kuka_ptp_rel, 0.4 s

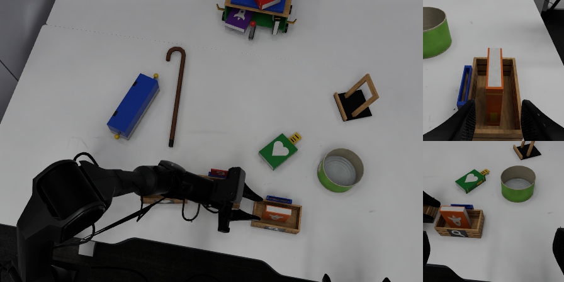R joints 5 -2 -28 5 64 0, 101 -280 240, 84 17 -51, 14 -99 -9, 99. L joints -42 118 -56 70 -44 -34, 239 -99 79, -1 -88 -47, -100 -1 2, 38. Camera 30 -37 944, 38 7 -92, 19 -98 0

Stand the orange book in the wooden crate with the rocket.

L: PTP_REL {A1 -1.51, A2 2.02, A3 -2.09, A4 -1.73, A5 0.86, A6 0.41}
L: GRIP(37.6)
